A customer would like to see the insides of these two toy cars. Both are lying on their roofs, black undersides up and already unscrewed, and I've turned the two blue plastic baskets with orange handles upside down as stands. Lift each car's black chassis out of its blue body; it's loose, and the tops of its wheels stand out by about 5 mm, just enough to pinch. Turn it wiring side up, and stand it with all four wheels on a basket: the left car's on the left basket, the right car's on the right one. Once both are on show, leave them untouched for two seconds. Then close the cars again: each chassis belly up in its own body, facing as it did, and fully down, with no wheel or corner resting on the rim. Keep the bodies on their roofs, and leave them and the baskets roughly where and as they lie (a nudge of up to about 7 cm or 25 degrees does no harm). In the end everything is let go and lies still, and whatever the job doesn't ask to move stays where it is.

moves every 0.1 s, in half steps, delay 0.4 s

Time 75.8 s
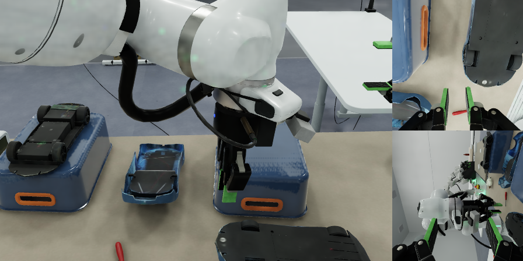C531 R578566418400500496500600499076e628516316 L515614381491600497512498401030e444520295

L510502495500506502500
L512502495500504502500
L510502493500506502500
L508500494
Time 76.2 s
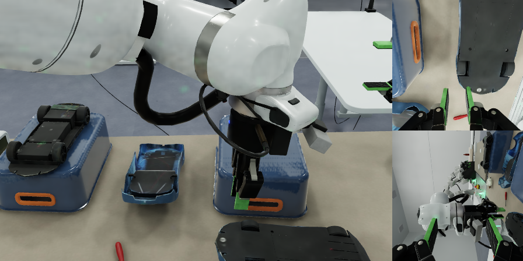C531 R578566418400500496500600499076e628516316 L519615378491600497505498400030e447521296

L506500496
L506500496500504502500
L504500496
hold
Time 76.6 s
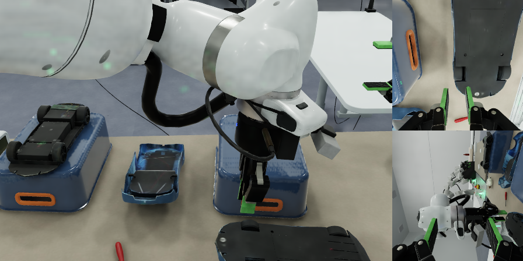C531 R578566418400500496500600499076e628516316 L522615377491600497502497400030e448522296

hold
hold
hold
hold
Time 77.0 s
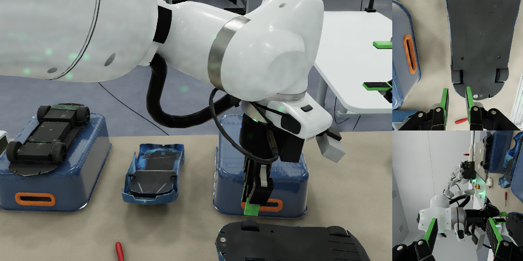C531 R578566418400500496500600499076e628516316 L523616376490599497500497400030e448523296

hold
L498510502
L496522502
L496532502
L496530502
L498524502
L498516502
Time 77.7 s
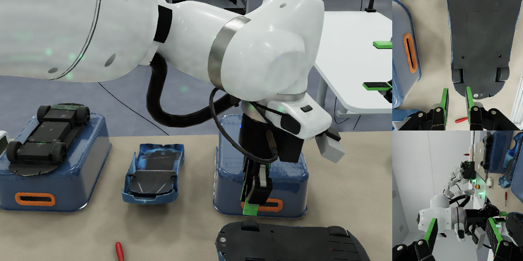C531 R578566418400500496500600499076e628516316 L522617377489599497500497400030e448523296

L500514500
L500514498
L500516500
L500512500
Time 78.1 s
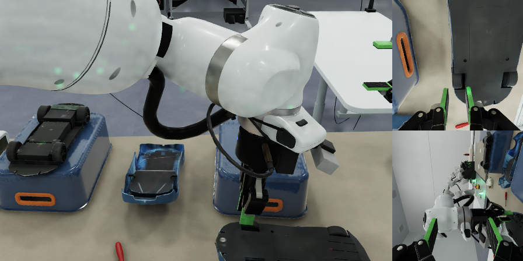C531 R578566418400500496500600499076e628516316 L521622377489599497500497400030e449523296

L502508500
L502506498
L500508500500500498470
L500508500500500498470
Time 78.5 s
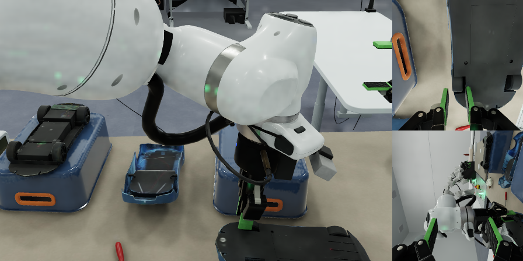C531 R578566418400500496500600499076e628516316 L521625377489599497500497400030e449524297

L502506500500500498472
L502502498500500500482
L502502498500500500483
L502502498500500500483
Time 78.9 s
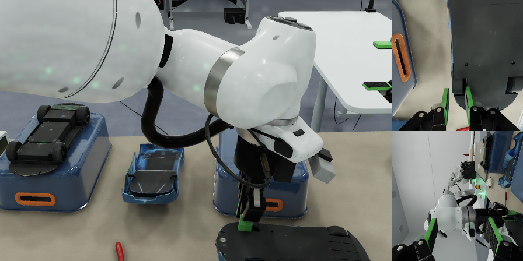C531 R578566418400500496500600499076e628516316 L521626377489599498500498400018e450524297

L502502500500500500483
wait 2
L502494500
L502484500
L504462502
L504440502
L502432502498496500490
R498500500 L500438500494494500490
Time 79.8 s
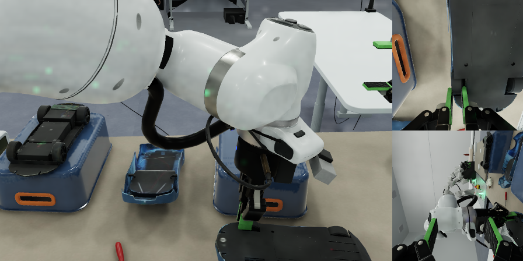C531 R578566418400500496500600499076e628516316 L521626377489599498500498400017e449524297

L496450504484486497490
L494456506478476497490
L489460509474472495490
L492462506474474495490
